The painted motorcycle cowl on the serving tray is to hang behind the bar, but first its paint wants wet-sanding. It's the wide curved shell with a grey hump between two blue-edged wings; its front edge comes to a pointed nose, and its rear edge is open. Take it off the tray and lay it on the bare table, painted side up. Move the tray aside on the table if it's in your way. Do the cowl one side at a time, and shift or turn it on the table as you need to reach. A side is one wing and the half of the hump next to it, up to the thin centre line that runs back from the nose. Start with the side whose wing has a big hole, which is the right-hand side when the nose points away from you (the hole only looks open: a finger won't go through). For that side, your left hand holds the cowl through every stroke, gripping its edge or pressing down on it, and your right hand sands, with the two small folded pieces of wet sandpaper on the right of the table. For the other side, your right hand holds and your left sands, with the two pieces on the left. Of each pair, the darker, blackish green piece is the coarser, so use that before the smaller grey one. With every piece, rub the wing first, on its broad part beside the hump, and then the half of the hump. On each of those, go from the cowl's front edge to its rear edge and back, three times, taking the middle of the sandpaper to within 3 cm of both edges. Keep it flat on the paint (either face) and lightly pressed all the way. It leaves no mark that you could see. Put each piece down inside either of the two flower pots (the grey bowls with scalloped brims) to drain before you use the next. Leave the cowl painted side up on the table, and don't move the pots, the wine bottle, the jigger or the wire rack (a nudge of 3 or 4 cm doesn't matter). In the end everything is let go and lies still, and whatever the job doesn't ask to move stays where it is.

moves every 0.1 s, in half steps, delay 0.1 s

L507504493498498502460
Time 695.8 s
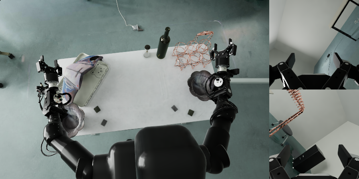C572 R636721396508483598555419481088e611706278 L375723369477496597456411486088e411702253

L513508487498498504460
L531518470493498509466
L540528455489494515485
L529520468493498509494
L529520466493498509500
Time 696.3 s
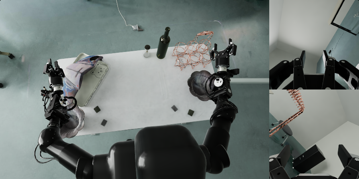C572 R636721396508483598555419481088e611706278 L381726364474498596463408488043e407700246

L538522457491494515500
L548532452489494515500e490512457
L546530452489494515500e495520457
L546534450489494513500
L548534452489494513500
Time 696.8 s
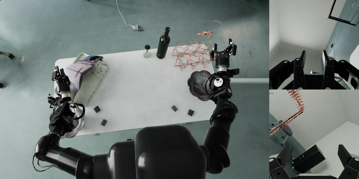C572 R636721396508483598555419481088e611706278 L391732353468502595477403494042e405702237

L546530452489494513500
L550532450489494513500e509530467
L548530452491496513500e513538465
L548540450489494511500
L548540450487492511500
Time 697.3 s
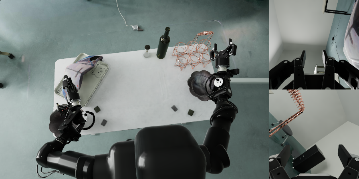C572 R636721396508483598555419481088e611706278 L402738341461505592491400502042e406708230

L546532458489494509500
L540536457487492507500e605624398
L532546450481484506500e653650376
L509554443480478502500e643628393
L484576424472468500500e644602408
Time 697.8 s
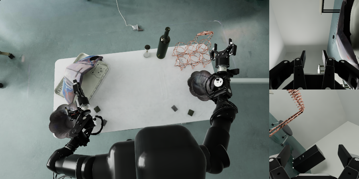C572 R636721396508483598555419481088e611706278 L414742336461506592499400507042e416720221

L479586420468464493500e638578431
L485584437473468484500e611552463
L497562466482478480500
L496538482487484485500
L497516492495490492500e540514501
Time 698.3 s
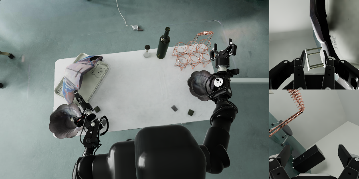C572 R636721396508483598555419481088e611706278 L410758323443527577490404526042e439735210

L499514494497492494500
L499522492495492494500
L495518492495492494500
L495514494495494494500e534508505
L495514494494494496500e536508505
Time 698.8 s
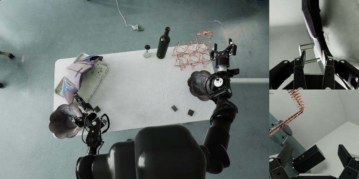C572 R636721396508483598555419481088e611706278 L408762321439534571483406530042e445737212

L500518494495494494500
L499516494495494494500
L494508496498496496500
L498504500
Le514502503
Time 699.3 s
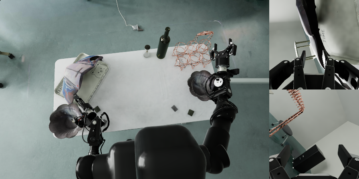C572 R636721396508483598555419481088e611706278 L407765320437539568478408532042e449738213

Le514502501
L502504498
L500504498
hold
hold
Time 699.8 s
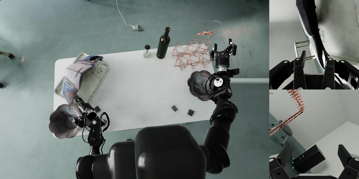C572 R636721396508483598555419481088e611706278 L407765320437539568478408532042e451738213

hold
L496504504498498500500
L491508509
L484510519502496500500
L482514523502494500500
L488512521
L488506519502496500500
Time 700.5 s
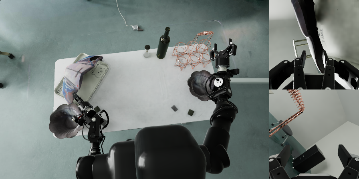C572 R636721396508483598555419481088e611706278 L404768323435539565477408532042e451739217

L489504515
L491504513
L493500511500498500500
L493500511
L491500511502496500500
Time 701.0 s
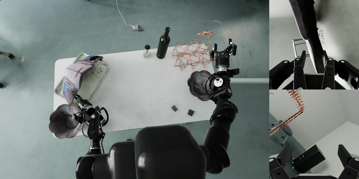C572 R636721396508483598555419481088e611706278 L402770325434539564476408532042e451739221

L489502511
L493500509
L498498506500500500460
L500498504500500500460
L500496504500500502471
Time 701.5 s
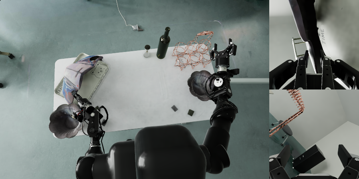C572 R636721396508483598555419481088e611706278 L400770327433539563476408531024e451739224

L502506500498500498483
L502506498498500498483
L502506498500500498483
L502506498
L502506498
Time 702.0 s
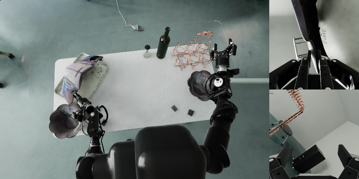C572 R636721396508483598555419481088e611706278 L400770327432538563476408530018e451739224

L502504500
L502504500
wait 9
L500502502
hold
L499500508
L501498512500502500490
L501494518502504500490
L498492522
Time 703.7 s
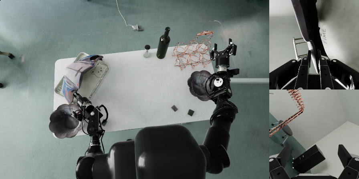C572 R636721396508483598555419481088e611706278 L400770329433538563476408530018e451739225

L498484522506504500490
L498476520508504501490
L497466518510502503490
L497458518512502503490
L497454518512502503486
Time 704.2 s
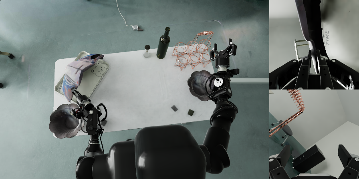C572 R636721396508483598555419481088e611706278 L400767333434536566476407527014e450739227

L497454516512502505488
L495454516512502505489
L495452516512502503491
L495448516514502503491
L495450516514502505493
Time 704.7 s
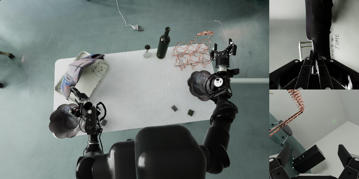C572 R636721396508483598555419481088e611706278 L399759336435531570477405521008e449738227

L493460511510500505493
L493470507508500505494
L494476505506500504494
L494478503506500504494
L496480504506498502494
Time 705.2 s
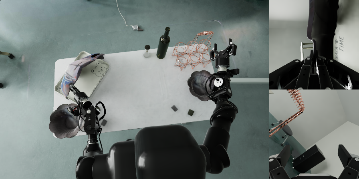C572 R636721396508483598555419481088e611706278 L399756337436528571478404518007e449738228

L496480504506498502494
L498484502
L498488502
L498492502
hold
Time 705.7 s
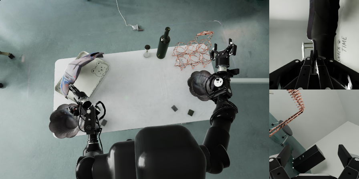C572 R636721396508483598555419481088e611706278 L399754337435526572479404516007e449738228

hold
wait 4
L506494500502502500494
L510490501506504500494
L526480502512506497494
L538474501514510495494
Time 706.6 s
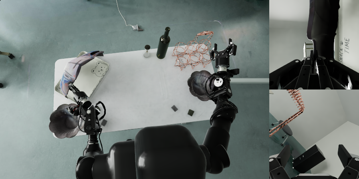C572 R636721396508483598555419481088e611706278 L400751338436523573479403513007e449738227

L556476501512518495494
L566486499508526497494
L572500498502532498494e466492455
L573504496500534500494e451488456
L545504494498524504494
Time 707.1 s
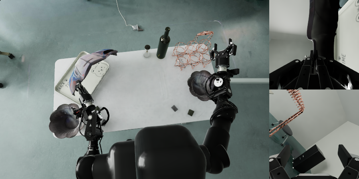C572 R636721396508483598555419481088e611706278 L416746339454519587477403509007e448738219

L545502494500522502494
L564504497500530500494
L554506498498524500494e463486481
L549506494498524502494e455482484
L561504495500532502494
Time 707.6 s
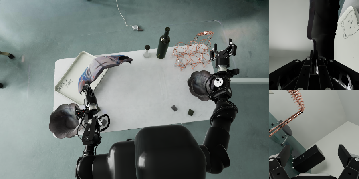C572 R636721396508483598555419481088e611706278 L430747338474519595480403514007e441736213

L550506496500524502494
L549510494498522502494
L565512495498530500494e470486496
L555512494498526500494e472486498
L547514496500524502494
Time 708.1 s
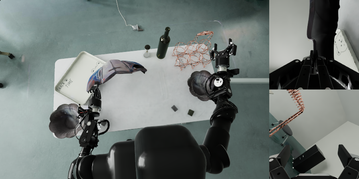C572 R636721396508483598555419481088e611706278 L445748337498519598485403518007e434733211

L563518495500528500494
L555518494498524500494
L549516494498524500494
L561520495500530500494
L553520494498524500494
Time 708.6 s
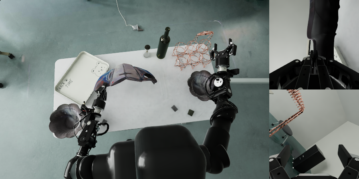C572 R636721396508483598555419481088e611706278 L460751335520518596490403520007e430731212

L548518496498522500494
L563520493500530500494
L551518494500522500494
L536520497498516500494
L545526496498520500494e492496527
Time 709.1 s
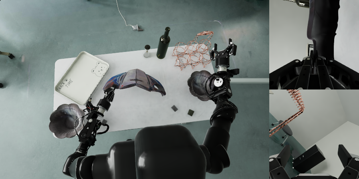C572 R636721396508483598555419481088e611706278 L473756334540518590495403522007e428730217

L539532495498518500494e494498528
L518532499500510500494
L506536500
L506536499
L502532494498502502494
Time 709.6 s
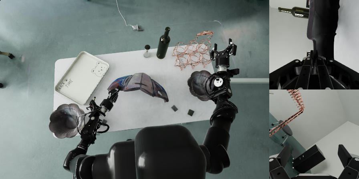C572 R636721396508483598555419481088e611706278 L479762334549518586497402522007e428731222

L501536488498502506494
L499536482499502508494
L500536478497502510494
L498538476497502510514
L498536476499504512512
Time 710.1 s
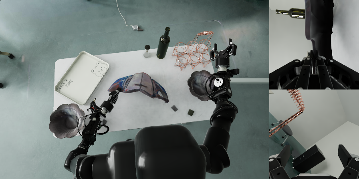C572 R636721396508483598555419481088e611706278 L479767332549517585502402519008e429731222

L496536480499502514509
L495528486501502516500
L497522490499502510500
L495520490499502508500
L495520490501502510500
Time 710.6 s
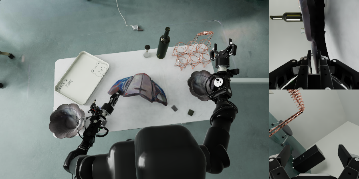C572 R636721396508483598555419481088e611706278 L479772328549521585513402516017e428731221

L497520490501502510500
L497522490501502512500
L497524490501502512500
L495522490499500510500
L495516492498494506500
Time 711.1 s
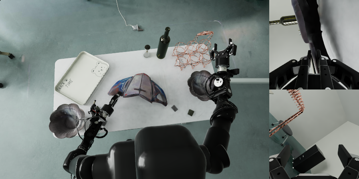C572 R636721396508483598555419481088e611706278 L478775327549522584523403513017e428731220

L497510494498488502500
L500508496498476500500
L500508496498468500500
L505508492496466498500
L505508492496466496500
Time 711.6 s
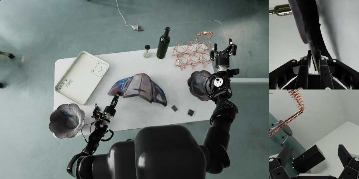C572 R636721396508483598555419481088e611706278 L477775327531523592523404516017e434733216

L504508494496466496500e543516490
L504510494496466498500e542514497
L506508495496480498500
L508508495496494498500
L502510494
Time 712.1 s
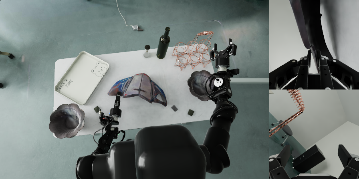C572 R636721396508483598555419481088e611706278 L477775327508523597517404521017e443736213

L502510494
L502510494
L502510494
L500508496
L500506496
